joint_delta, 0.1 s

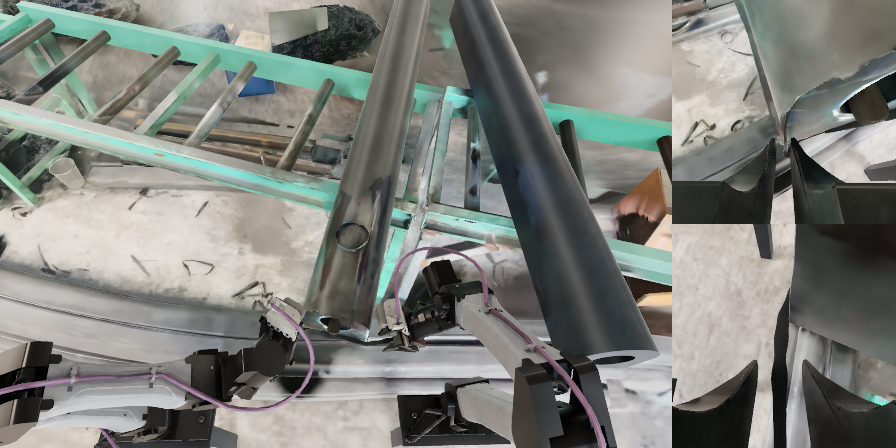R joints 9 71 32 -50 -55 -89, 143 -166 747, -13 81 -58, 99 15 0, 33. L joints -78 71 27 14 -43 -20, 169 25 797, 79 -49 -37, -53 -85 -1, 11. Camera -86 -31 1563, 55 -3 -83, -2 -100 3

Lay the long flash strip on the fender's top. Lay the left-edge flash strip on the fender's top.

R504504500501502507467 L502501504508505507489
